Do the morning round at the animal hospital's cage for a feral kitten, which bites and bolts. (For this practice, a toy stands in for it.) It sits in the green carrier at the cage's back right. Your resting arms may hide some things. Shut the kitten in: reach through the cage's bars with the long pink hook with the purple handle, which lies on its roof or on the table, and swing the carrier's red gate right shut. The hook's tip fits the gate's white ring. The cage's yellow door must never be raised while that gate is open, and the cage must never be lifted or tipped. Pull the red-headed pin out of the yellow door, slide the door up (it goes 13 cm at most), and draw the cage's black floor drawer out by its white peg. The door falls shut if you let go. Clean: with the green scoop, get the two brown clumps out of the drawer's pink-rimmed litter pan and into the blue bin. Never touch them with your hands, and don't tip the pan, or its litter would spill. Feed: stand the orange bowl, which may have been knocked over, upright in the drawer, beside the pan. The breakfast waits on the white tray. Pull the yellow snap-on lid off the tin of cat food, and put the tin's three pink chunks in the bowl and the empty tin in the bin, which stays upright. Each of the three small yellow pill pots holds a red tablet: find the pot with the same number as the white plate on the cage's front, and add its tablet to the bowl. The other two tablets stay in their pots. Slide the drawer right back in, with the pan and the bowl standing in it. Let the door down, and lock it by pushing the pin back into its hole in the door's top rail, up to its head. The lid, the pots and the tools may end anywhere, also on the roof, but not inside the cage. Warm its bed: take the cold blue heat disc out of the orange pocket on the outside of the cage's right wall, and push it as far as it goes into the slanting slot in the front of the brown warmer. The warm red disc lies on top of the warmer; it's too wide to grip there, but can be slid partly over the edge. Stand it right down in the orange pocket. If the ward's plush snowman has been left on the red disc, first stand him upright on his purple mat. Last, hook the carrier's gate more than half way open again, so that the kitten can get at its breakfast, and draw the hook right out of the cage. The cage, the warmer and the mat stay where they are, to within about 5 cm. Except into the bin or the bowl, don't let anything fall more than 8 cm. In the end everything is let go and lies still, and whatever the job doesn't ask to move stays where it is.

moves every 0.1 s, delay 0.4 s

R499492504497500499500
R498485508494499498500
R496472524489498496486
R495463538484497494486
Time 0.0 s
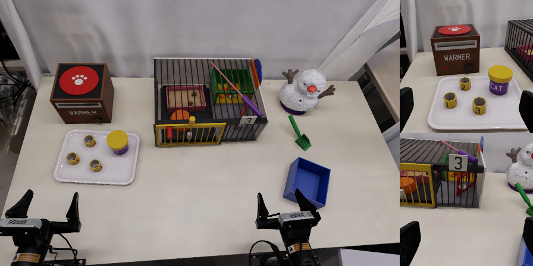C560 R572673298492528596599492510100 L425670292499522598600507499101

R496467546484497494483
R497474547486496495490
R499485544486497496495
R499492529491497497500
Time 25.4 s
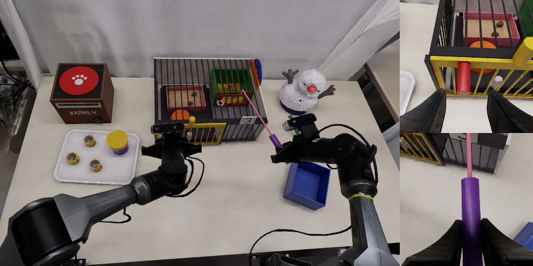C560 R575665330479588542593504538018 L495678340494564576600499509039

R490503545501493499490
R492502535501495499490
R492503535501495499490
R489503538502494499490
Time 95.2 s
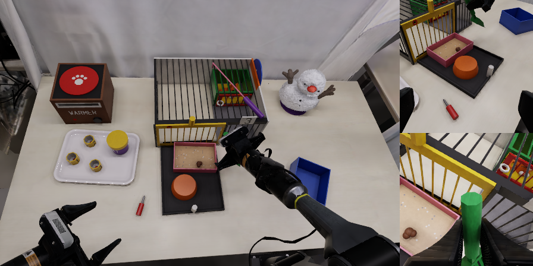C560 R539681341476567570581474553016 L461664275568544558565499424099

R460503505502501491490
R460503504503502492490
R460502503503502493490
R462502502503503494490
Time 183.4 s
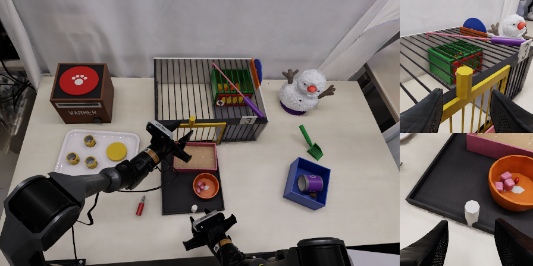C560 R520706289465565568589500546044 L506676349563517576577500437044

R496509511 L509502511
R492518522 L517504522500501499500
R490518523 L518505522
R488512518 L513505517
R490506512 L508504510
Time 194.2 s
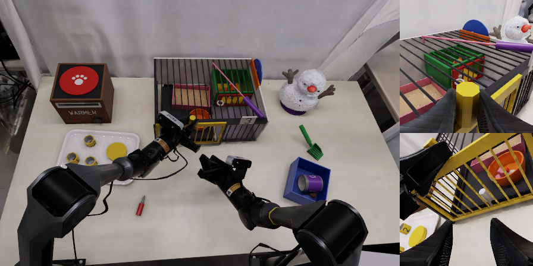C560 R524688330453537580579558519036 L513678358563516576577500436018

R502504500 L501505498
R501504500 L500505498
R501503500 L500504498
R501502501 L500504499
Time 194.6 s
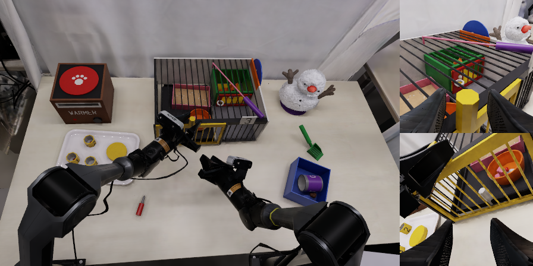C560 R524688329453537580579559519036 L513677358563516576577499436040

L499503499
L499503499
L499502499
hold
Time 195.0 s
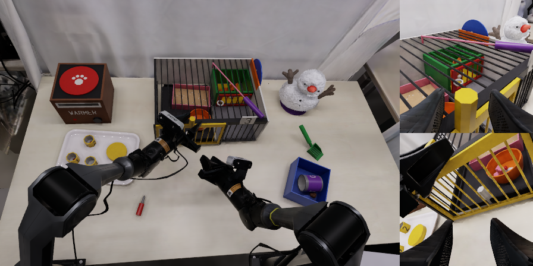C560 R524689329454538580579558518036 L513678358564516576577500436042

hold
hold
hold
hold
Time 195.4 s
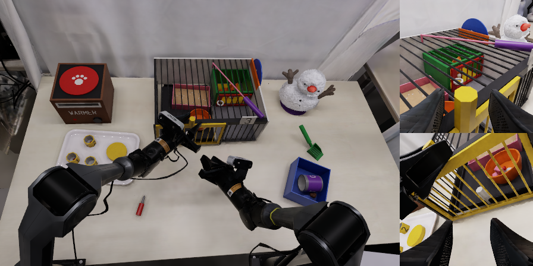C560 R525689329454538580579558517036 L513678358564517575576500436042

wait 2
L492491493
L483483486500499500500
L478476480
L477472478
L481487473497497498500
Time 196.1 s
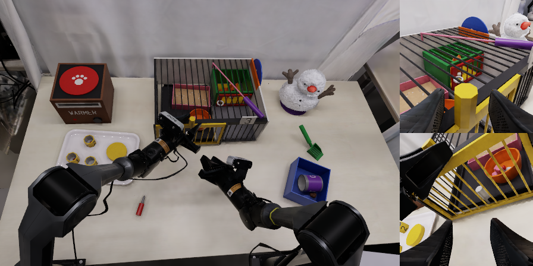C560 R525689329454539580580558518036 L513679357563518575576500436042

L484504468493494497500
L486516465490492497500
L492512473493493498500
L490510474495493498500
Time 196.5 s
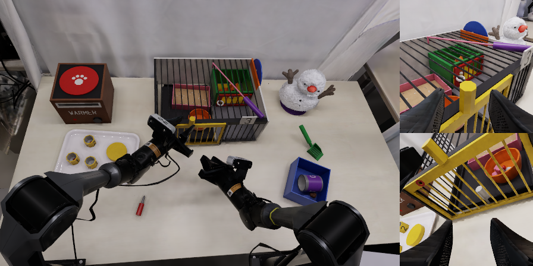C560 R525689329454539580580558518036 L506673351563518576577500436042

L487511473495492499500
L484515468493491499500
L488511477495493499500
L488511477495493500500
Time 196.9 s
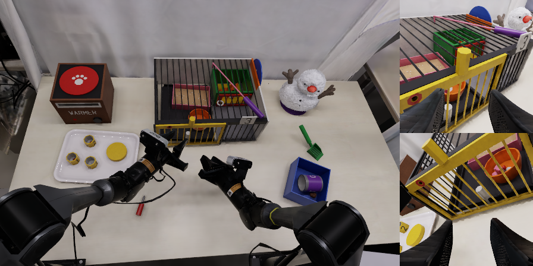C560 R525689329454539580580558518036 L501678340557526578582491443042

L486512475495493501500
L483516469494492502500
L486512477496494501500
L486513477496494502500
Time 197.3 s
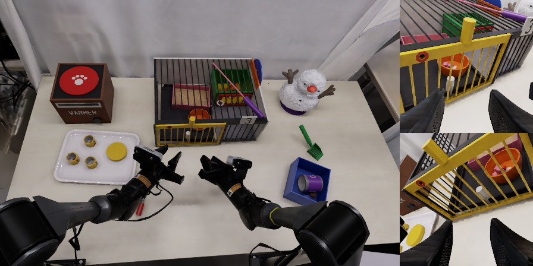C560 R525689329454539580579558518036 L497684331550532580586487451042

L485513475496494503500
L482517470494493504500
L485513478496495503500
L484513477496495504496
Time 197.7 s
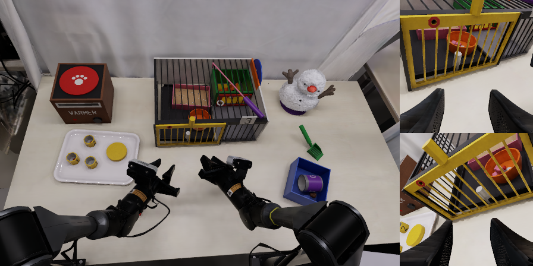C560 R525689329454539580579558518036 L492689322544540581590485459042

L483514474496495504500
L480517469495494505500
L483512478497495504500
L482512478497495505500
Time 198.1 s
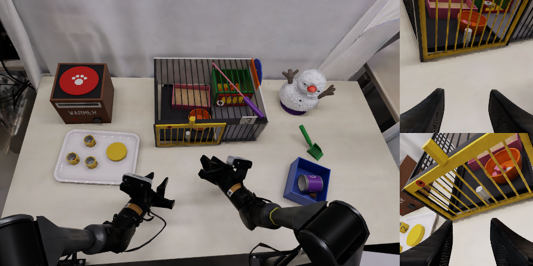C560 R525689329454539580579558518036 L488695313537547580593486465041

L481513475497496506500
L479516470496496507500
L481513477497496506500
L483510481498496505500
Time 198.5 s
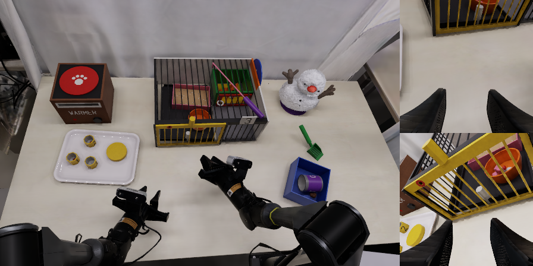C560 R525689329454539580579558518036 L482700304531554579595488471039

L485509483498497505500
L486509484499498506500
L486509486499498506500
L488508489500499505500
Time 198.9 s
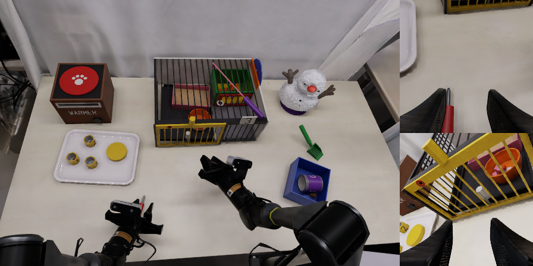C560 R525689329454539580579558518036 L477705295525559577597492475039

L490506491500499504500
L491505493500499504500
L492504493500499503500
L491505493500499503500
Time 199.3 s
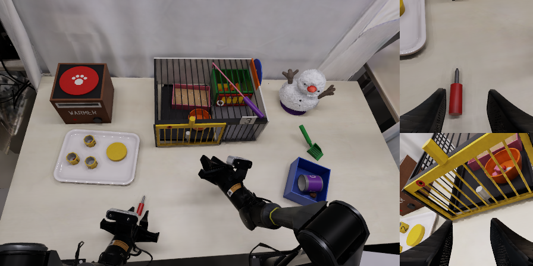C560 R525689329454539580579558518036 L474707290521562576597494478039

L491505493500499503500
L493504496500499503500
L495502498
L496502499
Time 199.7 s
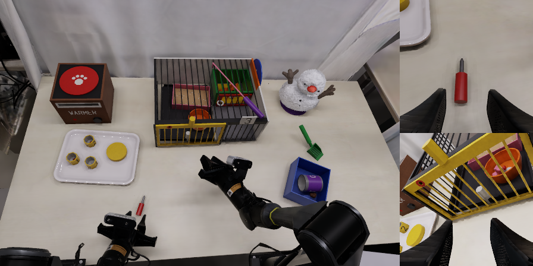C560 R525689329454539580579558518036 L473708287519563575598496478039

L497502499
L498502499
L498501499
L498501500
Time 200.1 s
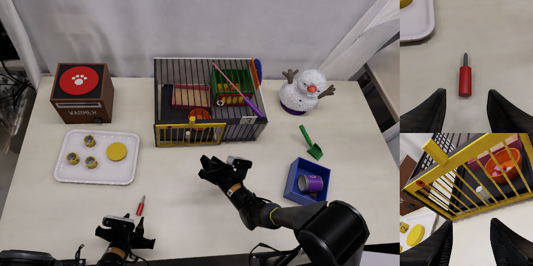C560 R525689329454539580579558518036 L471709286517564575598498479039

hold
hold
hold
hold
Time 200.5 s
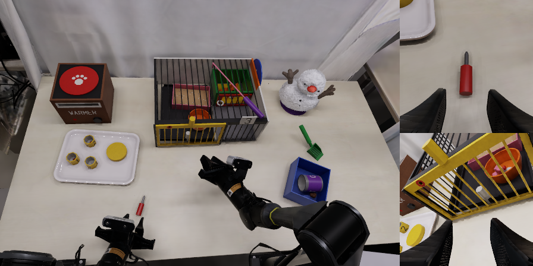C560 R525689329454539580579558518036 L471710286517564575598498479039

L502509512
L504517522501499500500
L506518523
L507514518
L509509515
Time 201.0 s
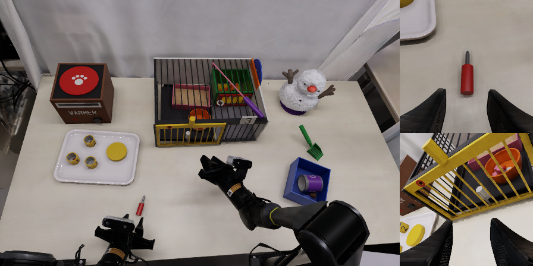C560 R525689329454539580579558518036 L471710285516564575598499479039

L508506512501500497500
L508504510
L507502507
L506500505
